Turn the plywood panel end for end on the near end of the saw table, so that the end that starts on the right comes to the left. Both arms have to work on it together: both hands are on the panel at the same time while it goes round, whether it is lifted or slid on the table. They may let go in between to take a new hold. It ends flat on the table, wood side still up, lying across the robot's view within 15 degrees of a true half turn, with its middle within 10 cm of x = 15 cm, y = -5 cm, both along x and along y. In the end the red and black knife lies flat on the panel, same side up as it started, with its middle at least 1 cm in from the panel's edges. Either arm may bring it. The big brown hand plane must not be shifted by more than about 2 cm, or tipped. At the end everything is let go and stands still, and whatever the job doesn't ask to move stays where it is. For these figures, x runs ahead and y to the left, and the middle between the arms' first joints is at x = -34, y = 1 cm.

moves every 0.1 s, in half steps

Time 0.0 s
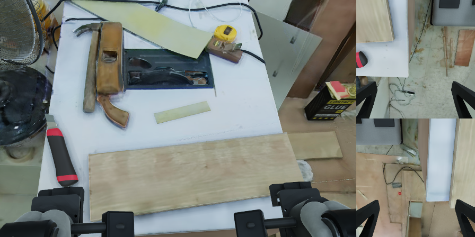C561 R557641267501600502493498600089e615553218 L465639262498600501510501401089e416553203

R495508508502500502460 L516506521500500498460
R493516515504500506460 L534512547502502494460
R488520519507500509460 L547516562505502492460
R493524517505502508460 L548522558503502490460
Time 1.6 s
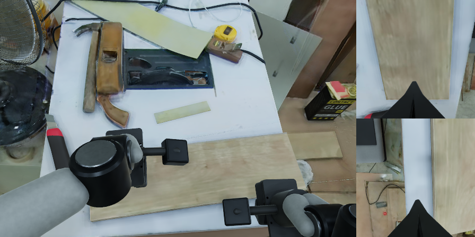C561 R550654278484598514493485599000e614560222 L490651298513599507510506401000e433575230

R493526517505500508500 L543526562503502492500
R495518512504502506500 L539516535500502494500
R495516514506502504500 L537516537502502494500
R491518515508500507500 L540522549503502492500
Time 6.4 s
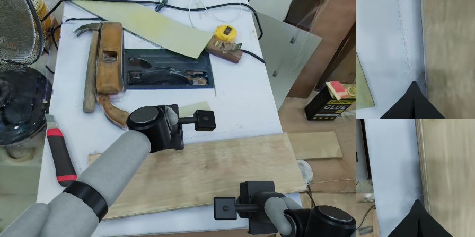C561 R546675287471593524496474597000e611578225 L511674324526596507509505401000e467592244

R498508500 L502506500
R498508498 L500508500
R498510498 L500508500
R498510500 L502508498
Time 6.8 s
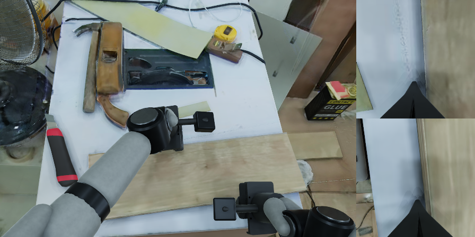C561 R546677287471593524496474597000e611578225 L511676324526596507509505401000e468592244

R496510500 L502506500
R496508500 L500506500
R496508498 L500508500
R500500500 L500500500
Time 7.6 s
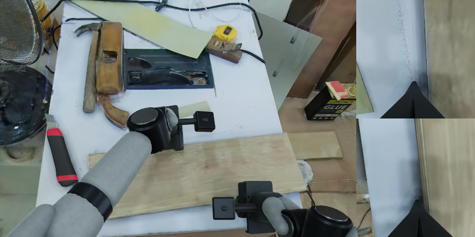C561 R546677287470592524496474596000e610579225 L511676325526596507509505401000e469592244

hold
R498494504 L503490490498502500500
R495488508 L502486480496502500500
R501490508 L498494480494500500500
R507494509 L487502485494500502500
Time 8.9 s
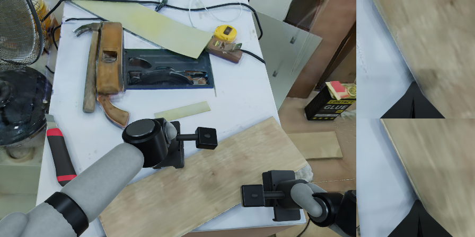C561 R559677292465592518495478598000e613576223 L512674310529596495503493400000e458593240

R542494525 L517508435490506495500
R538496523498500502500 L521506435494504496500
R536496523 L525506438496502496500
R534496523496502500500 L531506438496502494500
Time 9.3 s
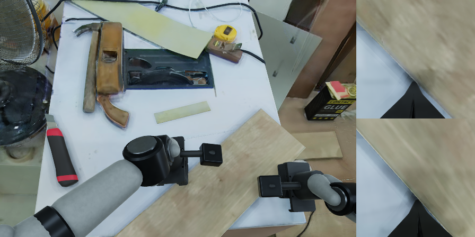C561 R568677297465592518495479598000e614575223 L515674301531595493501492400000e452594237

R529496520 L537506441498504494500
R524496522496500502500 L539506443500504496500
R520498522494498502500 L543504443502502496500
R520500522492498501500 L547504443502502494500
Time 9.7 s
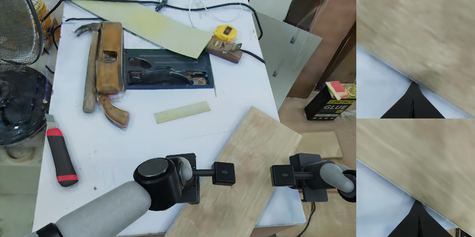C561 R576676301465593514496483598000e613576225 L522674292532594496500496400000e450596234

R517500519492496501500 L548502446502504496500
R514498521492496501500 L548502448504502498500
R512500523492498501500 L554500452506502498500
R512498525492498499500 L560498454506504498500
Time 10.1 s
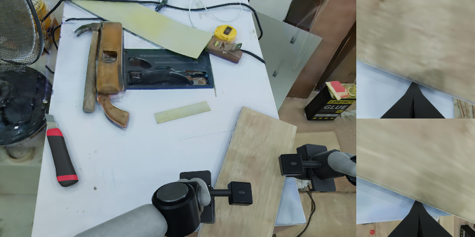C561 R581676306465593509495489599000e610579227 L529674284532595500500500400000e451599233

R506498527492496499500 L564498457506504498500
R504498528492496501500 L565496459506504496500
R498498532492496501500 L565494463508504497500
R494498532490496501500 L567494463508504499500
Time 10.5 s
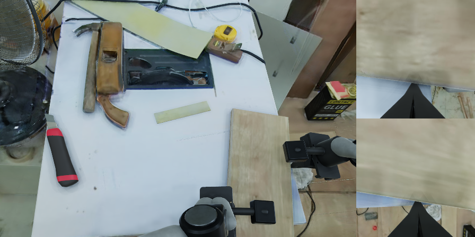C561 R584676311466594504494493600000e607582231 L538675278532595504498505400000e455603232

R485498533496498502500 L569494465510504499500
R479498534 L569494467510504497500
R468502530504498502500 L561498467510510499500
R454502528506498502500 L557500466512514501500
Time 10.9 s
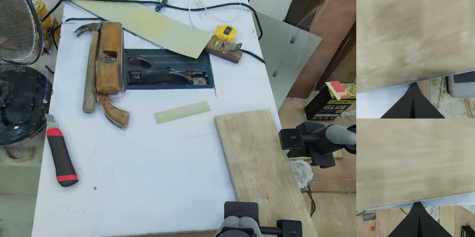C561 R582676318465594504494494600000e601585237 L551675271532594510494513401000e462606232

R442502522 L544502473512516503500
R430502519498498502500 L536500479512514501500
R431502515 L519500489512512501500
R425500512 L506500496510512501500
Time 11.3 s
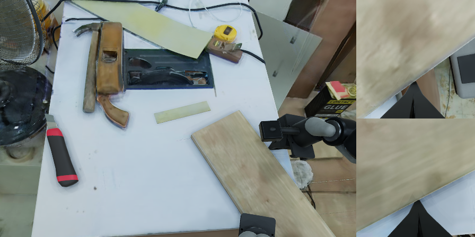C561 R571676322465593505494493600000e596587240 L557675267532594514484520403000e466607232

R430504503 L498500502508510501500
R428504500496496500500 L492500505510508501500
R422504498494496500500 L485500507510508503500
R422504496494496500500 L484502503508508503500
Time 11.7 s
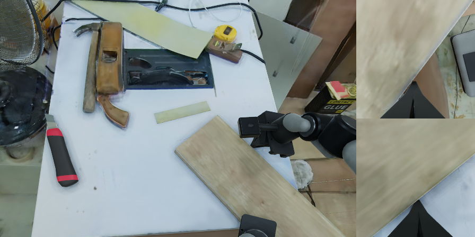C561 R559677323465594503495495600000e592588242 L556675267533593517478525405000e464605233

R424502492494494502500 L484498503508508501500
R427500490494496502500 L482500503508508501500
R425500488494496500500 L480500504508508503500
R423500486494494500500 L480500504508508503500
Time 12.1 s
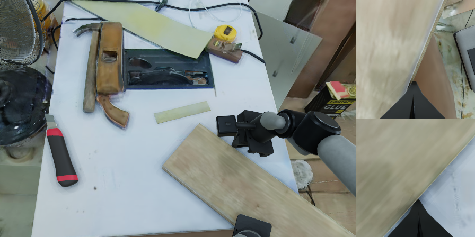C561 R547677323466594500494498600000e587589244 L553676267533592519473528408000e461604233

R423500486494494500500 L482496505508508501500
R425500486494496500500 L479498506508506501500
R427502482494496500500 L477498510508506503500
R425502480494494502500 L477498510508508503500
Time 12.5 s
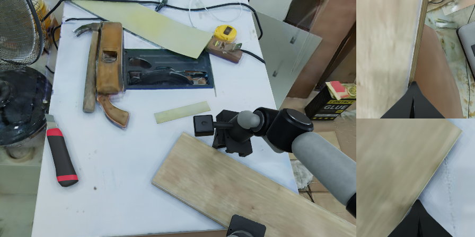C561 R535676322466594497493500600000e582590246 L550676267534592520468532411000e458602233

R425502480496494502500 L477496510510508503500
R425502480 L475498512510506503500
R425502480496496500500 L475498512508506503500
R423502478 L475496516510506503500
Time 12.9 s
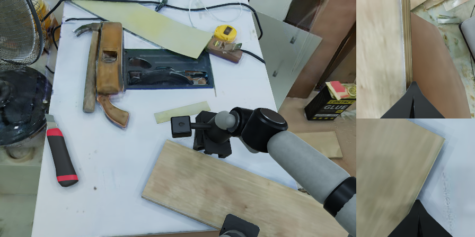C561 R522676320466594495492502600000e577591248 L546676268534591522463535414000e454599233

R423502478 L474496520510508503500
R429504478 L474496522510508501500
R427504478 L472496524510506503500
R426504476 L470496526512506503500
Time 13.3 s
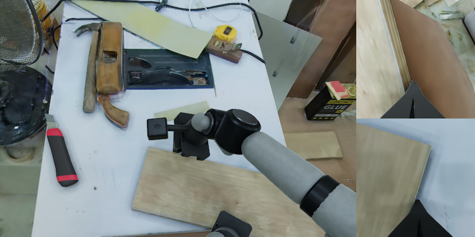C561 R510675318466594495492502600000e570592249 L543676270535591524458538418000e451596233

R428506474 L472496528512506503500
R430506476 L469496532512506503500
R431508479500498498500 L467498536512508505500
R429508478 L465498539512506505500
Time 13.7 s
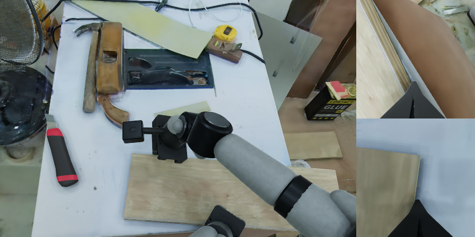C561 R500675316467594496492502600000e564593250 L540675273536589526453542422000e449594233

R430508476500498500500 L463500543512506505500
R434508477e460514497 L463500543512506505500
R448510478500498500500 L463500541510502505500
R458510479500500502500 L469498538508500505500
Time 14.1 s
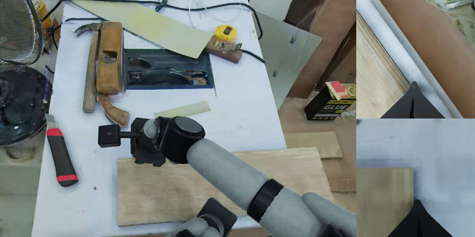C561 R487675314467594498491499600000e556594250 L536676277537588528448545428000e447591233

R478506502504502500500 L474494520508498505500
R492504521508502501500 L478492504506496502500
R498502520 L482494501
R500470522506502500500 L484470499
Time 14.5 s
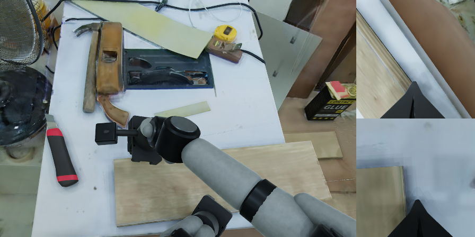C561 R486676316466594501493496600000e553594250 L533674278536588531449547428000e445589233

R500442524510500501500 L484440495
R499450518508500501500 L488454499
R504482506 L488488501
R502506494 L488508497
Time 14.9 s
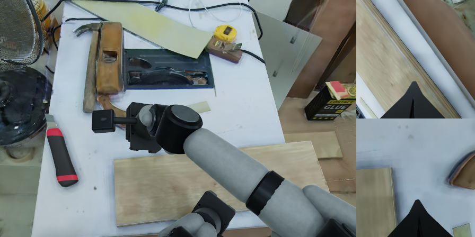C561 R485667320466594506493491599000e555592251 L533666279537587533448549430000e442585233

R503510492 L490506497
R502508494 L492506495
R500504494 L494506498
R500502496
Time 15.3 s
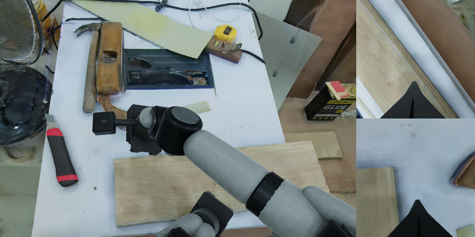C561 R486668320466594505493492599000e556592251 L532667279536587533448548429000e442584233

hold
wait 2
R520488502 L475490510500504506500
R540476503498500498500 L452478520499508512500
R560470505498500494500 L435472533501508514500
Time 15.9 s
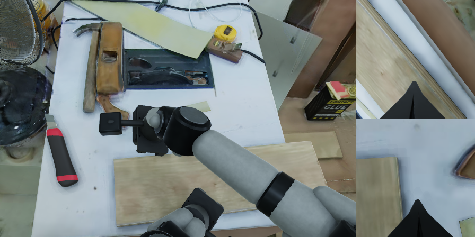C561 R489668319466594504493493600000e559592251 L526667280532590530445544429000e440581232

R562466505500500494500 L437472533501510512500
R558464503500498496500 L437474533501510512500
R540480501 L456480529503506508500
R542480499498500496500 L454484528503506508540
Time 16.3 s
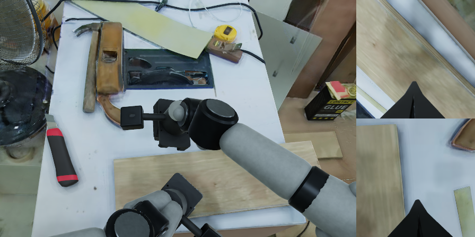C561 R501662319469595504493493600000e570588251 L513663285526592528437538432004e436572231

R547474492 L448486528501508510540
R559470493498500496500 L431484537503508514540
R546482502 L449484534503504510538
R540484495 L455486531503506508525
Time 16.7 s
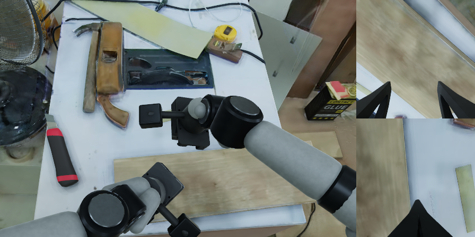C561 R510658318471596504493494600000e578584249 L502662289520594526432533435060e433567229

R543478485498496498500 L450488530501510510512
R561476487 L433486539503512514500
R546482498500500496500 L449486532503506510500
R541482491500500496500 L456488529503506508500
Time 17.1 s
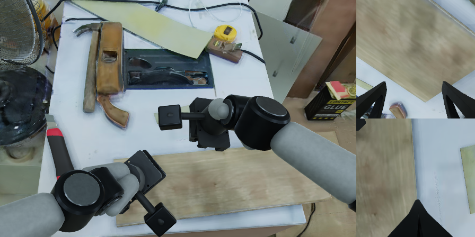C561 R519655316473596503493495600000e586581247 L491661294515596525426527438066e432564228

R541480483 L450490528501510510500
R558478482498500496500 L433488539503510514500
R547484494 L453488530503506510500
R539484487498498496500 L456492527503506510500
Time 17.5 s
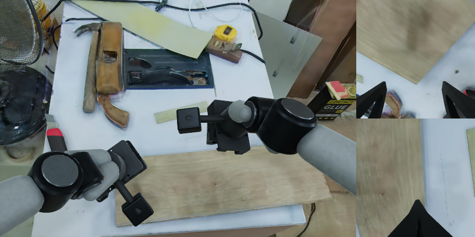C561 R529652313475597502493496600000e593577244 L481661298509597524421521442066e432562228

R542482479 L448494528501510510500
R560480481498500496500 L433492539503510514500
R545488489 L459490531503508508500
R537486485 L464492525501508508500
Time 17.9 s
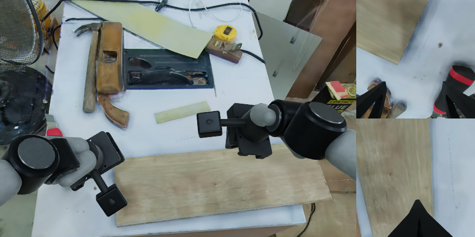C561 R538650311478597502494497600000e598574240 L469661303503597523418515445066e432561228

R540484477498496498500 L456496529501512510500
R560484479 L437496539503510514500
R543488487 L464494527503506508500
R537488485500500496500 L468498524502508506500
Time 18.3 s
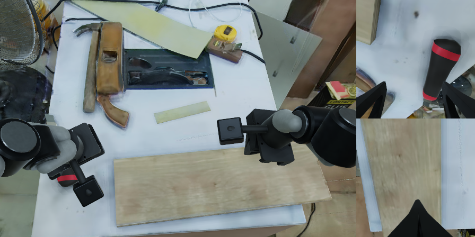C561 R547647306479598501493498600000e605569235 L458661308495597523414507450066e434562230

R534486481 L468502526502512506500
R540486481500498498500 L453502532501508510500
R539490487 L466506519499508508500
R523492492500498498500 L487504515502506504500
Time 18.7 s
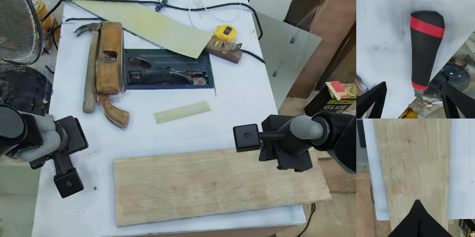C561 R555646303481598500493499600000e609565231 L448661312490597523411502454066e436563232

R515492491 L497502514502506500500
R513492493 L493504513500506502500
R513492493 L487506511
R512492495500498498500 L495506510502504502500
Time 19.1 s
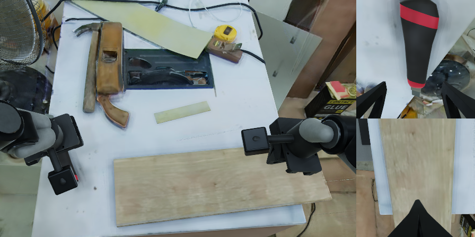C561 R558645301482598499493499600000e610563229 L445662314488597523410500456066e437564234

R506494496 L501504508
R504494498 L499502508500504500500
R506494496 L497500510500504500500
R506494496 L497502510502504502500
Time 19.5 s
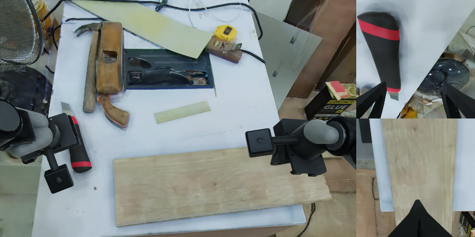C561 R560645300482598499492499600000e611562228 L443663315487596523410498457066e438565235

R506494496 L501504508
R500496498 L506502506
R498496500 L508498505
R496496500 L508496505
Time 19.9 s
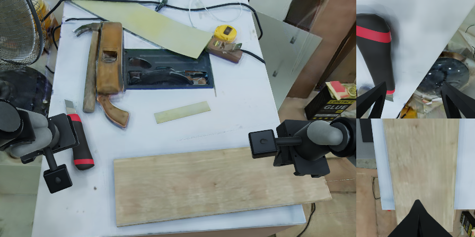C561 R561645300482598499492500600000e611562228 L442664315487596523410498457066e439566235

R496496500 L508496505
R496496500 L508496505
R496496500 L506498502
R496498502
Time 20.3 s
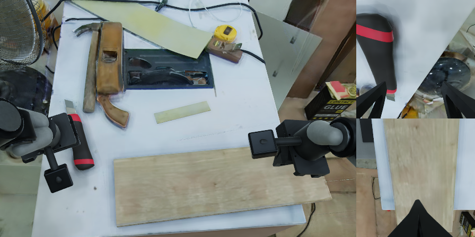C561 R560644300482598499492499600000e611562228 L443664316487596524409498458066e439566235

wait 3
L519500519506504502500
L535502537512508505500
L549512546516510505500
L541524539516508505500
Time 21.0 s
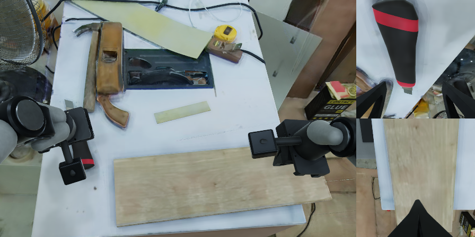C561 R560644300482598499492499600000e611562228 L450664323486594532407498464066e443568238

L522546522508502503500
L509558511
L500552502
L502538496
